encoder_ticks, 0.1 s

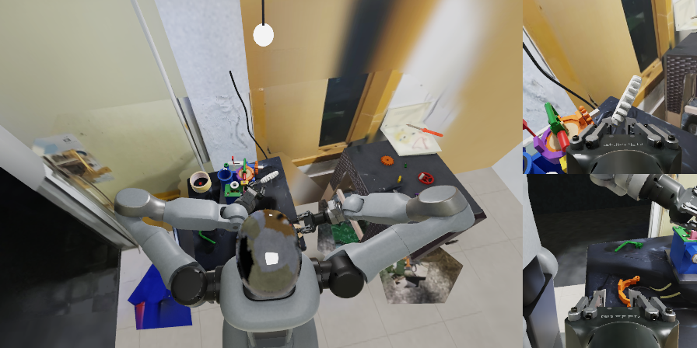R joints -109 -31 28 121 66 29 -34, 265 -112 117, -2 89 -45, 100 -1 -5, 36. L joints 154 47 -96 -131 -95 12 -59, 482 -21 163, 78 -41 -48, -57 -77 -27, 20. Camera -173 16 1247, 54 -3 -84, -8 -100 -2
807,1694,2370,3425,2795,2380,1666,36,3798,2585,960,558,965,2181,1381,20

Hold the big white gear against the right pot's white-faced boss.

733,1719,2402,3415,2696,2419,1719,34,3820,2641,947,587,882,2118,1293,0
